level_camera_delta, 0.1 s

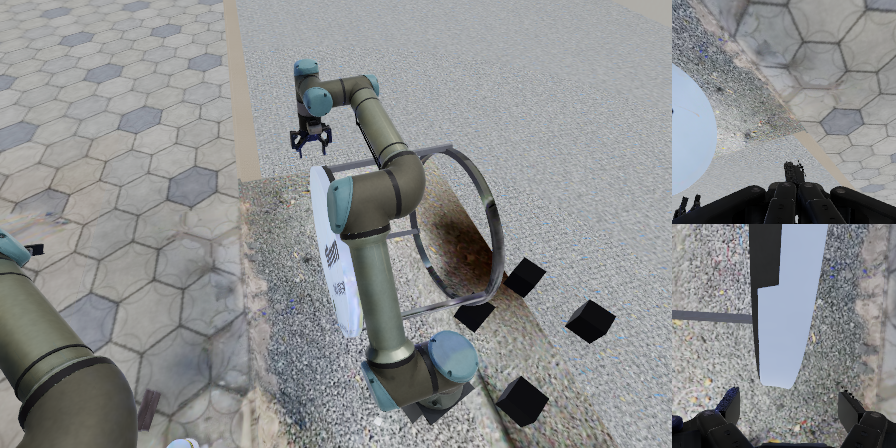R -86 785 967, 0 100 -6, -96 -2 -28, 81. L -658 605 423, 21 70 68, -96 0 29, 1. Camera 1321, 0 77 63, 100 0 0

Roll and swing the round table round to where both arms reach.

R506498485498500500499 L500500500500500500499
